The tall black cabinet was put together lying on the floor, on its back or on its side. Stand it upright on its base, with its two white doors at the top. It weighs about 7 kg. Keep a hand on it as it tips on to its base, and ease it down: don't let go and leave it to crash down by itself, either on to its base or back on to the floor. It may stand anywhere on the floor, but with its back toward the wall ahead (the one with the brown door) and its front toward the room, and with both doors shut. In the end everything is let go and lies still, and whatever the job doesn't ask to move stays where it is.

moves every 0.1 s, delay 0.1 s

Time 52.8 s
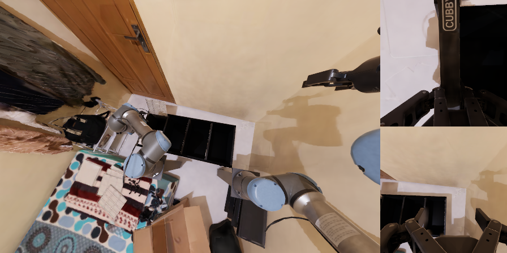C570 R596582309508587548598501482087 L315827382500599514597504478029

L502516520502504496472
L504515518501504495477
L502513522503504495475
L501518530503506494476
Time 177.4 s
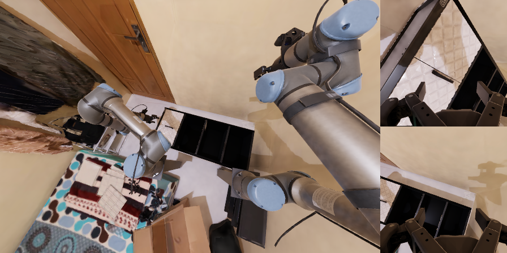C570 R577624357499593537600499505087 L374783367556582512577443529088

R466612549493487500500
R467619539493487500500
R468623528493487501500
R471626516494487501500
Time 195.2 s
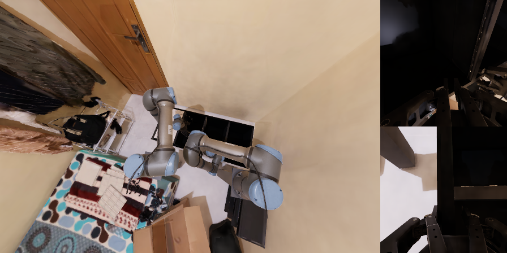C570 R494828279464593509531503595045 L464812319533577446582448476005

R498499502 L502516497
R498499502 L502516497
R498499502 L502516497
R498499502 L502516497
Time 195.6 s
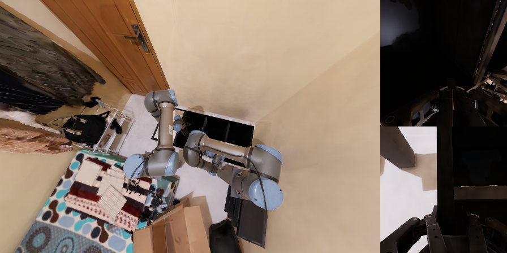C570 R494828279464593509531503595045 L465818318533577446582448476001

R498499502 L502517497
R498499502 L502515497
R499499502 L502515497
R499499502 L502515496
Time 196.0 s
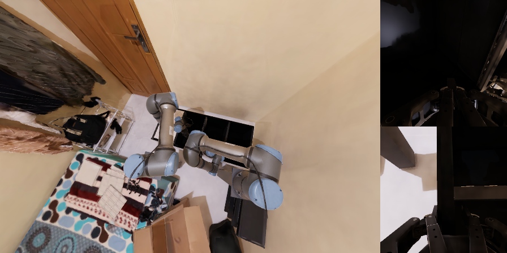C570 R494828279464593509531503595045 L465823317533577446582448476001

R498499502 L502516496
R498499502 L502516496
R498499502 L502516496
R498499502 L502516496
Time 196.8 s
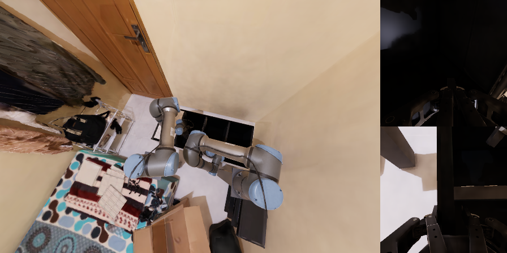C570 R494828279464593509531503595045 L466835313533577446582448476001

R498499502 L503515494
R499499502 L503515494
R499499502 L502515495
R498499502 L502515495
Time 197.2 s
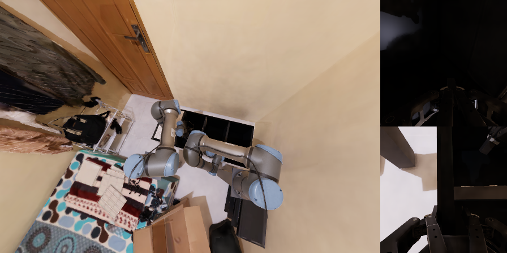C570 R494828279464593509531503595045 L467839311533577446582448476001

R498499502 L502515495
R498499502 L502514494
R498499502 L502514493
R499499502 L502514493
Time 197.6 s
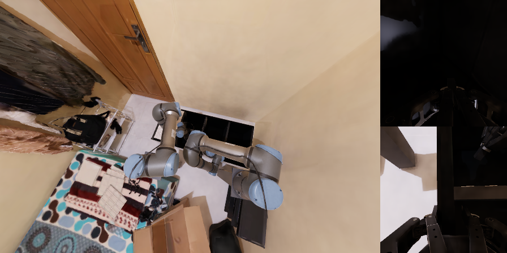C570 R494828279464593509531503595045 L467845309533577446582448476001

R499499502 L502515493
R498499502 L503515493
R498499502 L502514493
R498499502 L502513493
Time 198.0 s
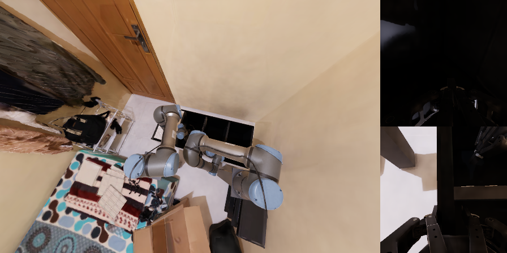C570 R494828279464593509531503595045 L468850306533577446582448476001

R499499502 L502513492
R499499502 L502514492
R498499502 L502514491
R498499502 L501513492
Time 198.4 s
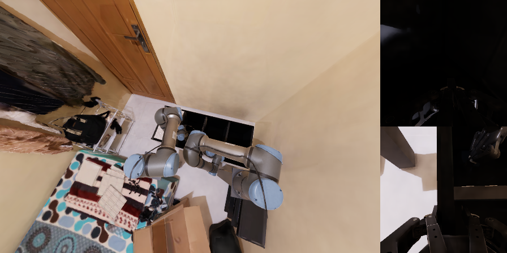C570 R494828279464593509531503595045 L468855303533577446582448476001

R498499502 L502511492
R499499502 L502510494
R498499502 L501507496
R498499502 L501506496
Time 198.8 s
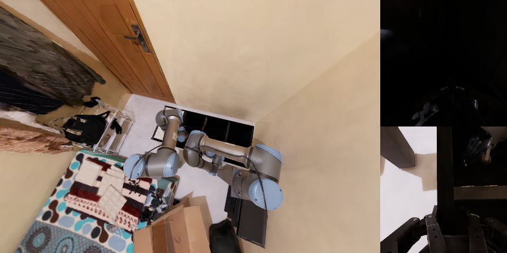C570 R494828279464593509531503595045 L469859300533577446582448476001

R498499502 L501506495
R499499502 L501507495
R499499502 L500506495
R498499502 L500505496
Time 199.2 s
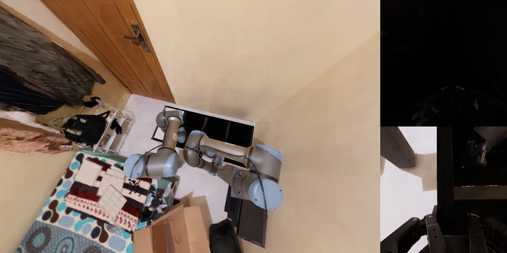C570 R494828279464593509531503595045 L469861298533577446582448476001

R498499502 L500505496
R498499502 L500504498
R499499502 L500503497
R499499502 L500502498
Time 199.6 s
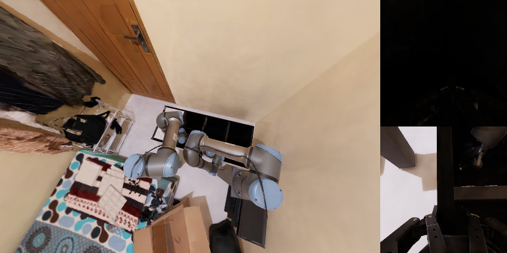C570 R494828279464593509531503595045 L469862297533577446582448476001

R498499502 L500503497
R498499502 L500503498
R498499502 L500503498
R499499502 L500502499
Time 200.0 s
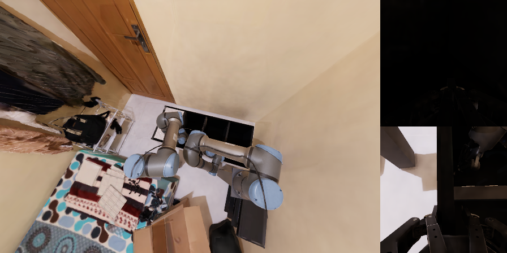C570 R494828279464593509531503595045 L469863295533577446582448476001

R499499502 L500502499
R498499502 L499502499
R498499502 L499502499
R498499502 L499502499
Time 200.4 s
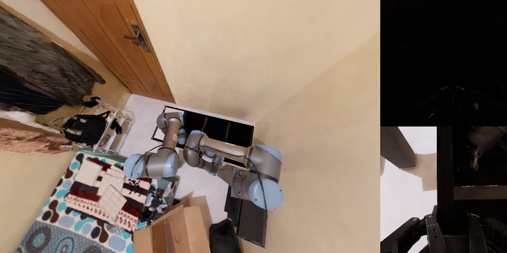C570 R494828279464593509531503595045 L469864294533577446582448476001

R498499502 L500502499
R499499502 L500502498
R499499502 L500501499
R498499502 L500501499
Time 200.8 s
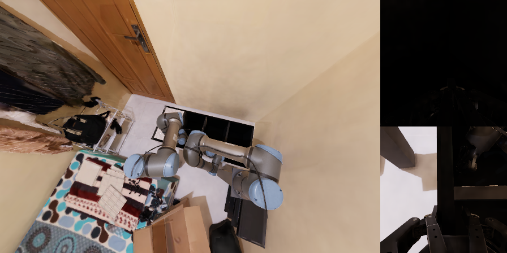C570 R494828279464593509531503595045 L469865294533577446582448476001

R498499502 L500502499
R498499502 L500502498
R499499502
R499499502
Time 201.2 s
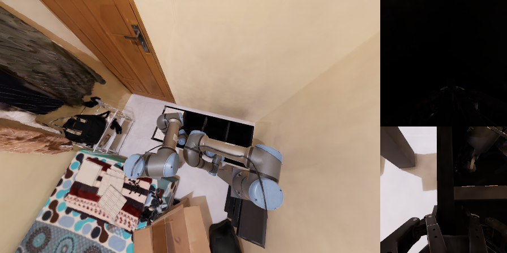C570 R494828279464593509531503595045 L469865293533577446582448476001

R498499502
R498499502
R499499502
R499499502
R498499502
R498499502
R498499502
R499499502
R499499502
R498499502
R498499502
R498499502 L500500499
R499499502 L499500498
R499499502 L499500497
R498499502 L499500497
R498499502 L499500497
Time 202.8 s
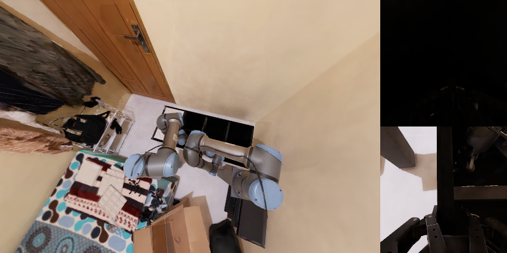C570 R494828279464593509531503595045 L469865292533577446582448476001

R498499502 L499500498
R498499502 L499500497
R499499502 L500500497
R499499502 L500500497
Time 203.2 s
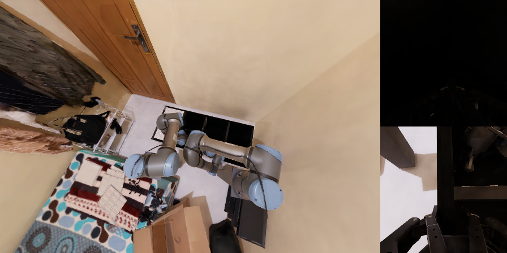C570 R494828279464593509531503595045 L468865292533577446582448476001

R498499502 L499500498
R498499502 L499500498
R498499502 L499500497
R499499502 L500500497
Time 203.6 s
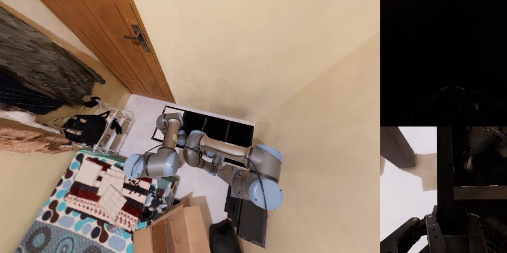C570 R494828279464593509531503595045 L468865291533577446582448476001

R499499502 L500500497
R498499502
R498499502 L499500498
R498499502
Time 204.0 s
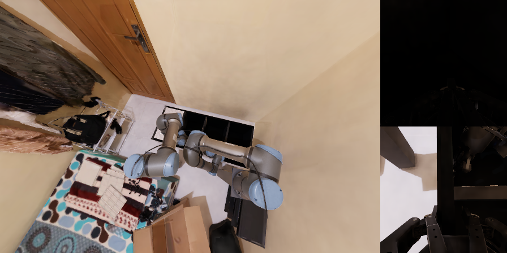C570 R494828279464593509531503595045 L468865290533577446582448476001

R499499502
R499499502
R498499502
R498499502
R498499502
R499499502
R499499502
R498499502
R498499502
R498499502
R499499502
R499499502
R498499502
R498499502 L500500499
R499499502 L500500498
R499499502 L499500498
R498499502 L499500498
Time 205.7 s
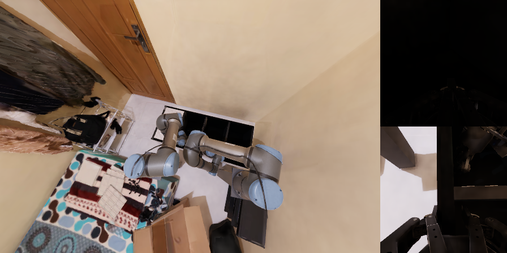C570 R494828279464593509531503595045 L468865290533577446582448476001

R498499502 L499500498
R498499502 L500500498
R499499502 L500500498
R499499502 L500500498
R498499502 L500500498
R498499502 L500500498
R498499502 L500500498
R499499502 L500500498
R499499502 L500500498
R498499502 L500500498
R498499502 L500500498
R498499502 L500500498
R499499502 L500500498
R499499502 L500500498
R499499502500499500500 L500500497
R500499502 L500500496
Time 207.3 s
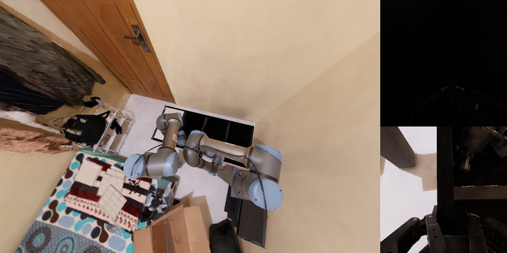C570 R494828279464593509530503595045 L468865290533578446582448476001

R500499502 L500499496
R500499503 L500499496
R500498503 L500498496
R500497503 L500498496
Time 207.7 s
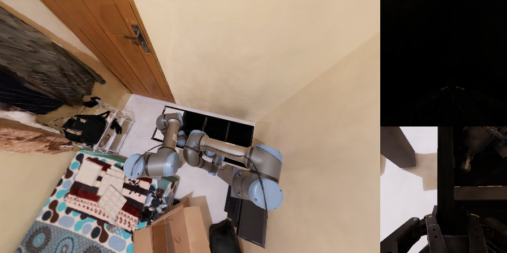C570 R494828279464593508529503596045 L468865290533578447582449476001

R500496504500501501500 L500497496
R500500500500500500500 L500500500500500500500
R500500500
R499502499 L499506498
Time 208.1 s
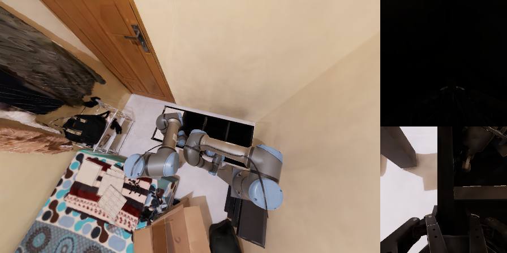C570 R495827279463593507530504595045 L468865290533578447582449476001

L500504498
L500503498
hold
hold
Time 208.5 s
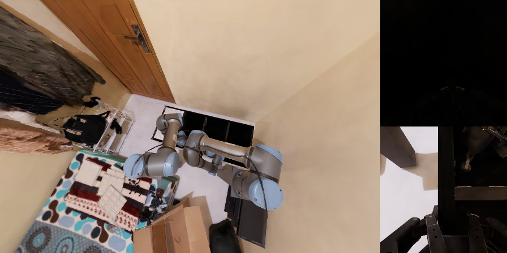C570 R494828279464593508529503596044 L468866290533578447582449475001

L501506499
L503518501499501501500
L504523502500501502500
L503515502
L501504502
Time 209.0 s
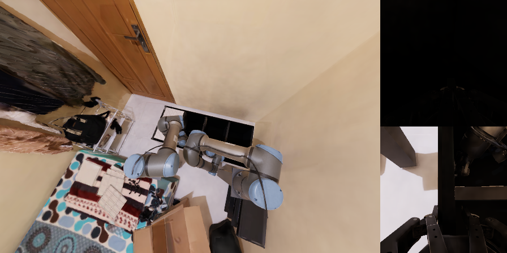C570 R494828279464593508529503595044 L468871290531578446583450475001

L501500502
L501500502
L501500502
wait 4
R500499500501500503500
R500497499503500508500
R501496499503499509500
